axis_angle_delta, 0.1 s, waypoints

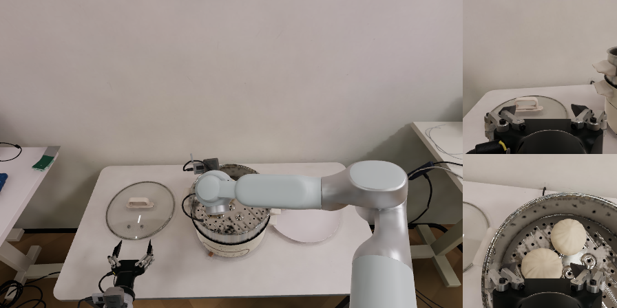R 552 18 204, 49 6 -87, 12 -99 0, 89. L 413 272 165, 97 7 -24, 5 -100 -6, 90. Camera 13 -37 1001, 68 0 -73, -1 -100 0

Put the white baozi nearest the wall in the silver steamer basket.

right position: 2.0 -5.2 4.5; rotation: 0.45 -0.83 -0.34 0.8; gripper: 8.9
